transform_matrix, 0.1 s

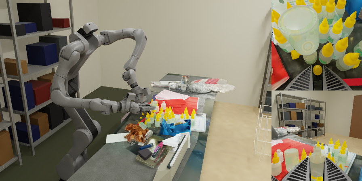R 529 -96 136, 73 67 -17, 68 -74 0, 29. L 483 -17 23, 49 -9 -87, -19 -98 -1, 19. Camera 979 -1666 850, -32 88 -34, 94 34 0
right matrix: 0.126 0.676 0.726 0.529 0.116 -0.737 0.666 -0.096 0.985 0.001 -0.171 0.136; gripper: 0.029
left matrix: 0.850 -0.189 0.492 0.483 -0.167 -0.982 -0.090 -0.017 0.500 -0.005 -0.866 0.023; gripper: 0.019

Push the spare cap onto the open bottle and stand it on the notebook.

right matrix: 0.124 0.676 0.726 0.529 0.115 -0.737 0.666 -0.096 0.986 0.001 -0.169 0.136; gripper: 0.000
left matrix: 0.848 -0.196 0.492 0.482 -0.172 -0.981 -0.094 -0.016 0.500 -0.005 -0.866 0.023; gripper: 0.000
